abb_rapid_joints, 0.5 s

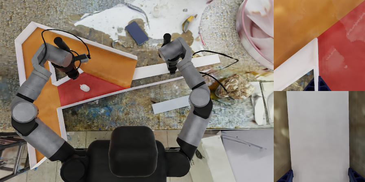R joints -101 -50 87 -55 -96 88 18, 504 -265 14, 4 -24 -97, -98 -19 1, 66. L joints 73 148 85 -74 114 83 126, 448 295 57, 1 -6 -100, -87 -48 2, 3. Camera 155 -15 1068, 18 -4 -98, -1 -100 4
T_ROB_R: MoveAbsJ [-101.3,-49.6,86.6,-55.3,-95.9,87.6,18.4], vmax, fine, tool0;
T_ROB_R: g_MoveTo 66.1;
T_ROB_L: MoveAbsJ [72.9,148.4,84.7,-73.9,113.5,82.9,125.9], vmax, fine, tool0;
T_ROB_L: g_MoveTo 2.7;

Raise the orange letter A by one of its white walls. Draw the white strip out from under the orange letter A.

T_ROB_R: MoveAbsJ [-99.2,-51.1,86.6,-44.4,-95.8,86.7,5.6], vmax, fine, tool0;
T_ROB_R: g_MoveTo 45.6;
T_ROB_L: g_MoveTo 0.0;
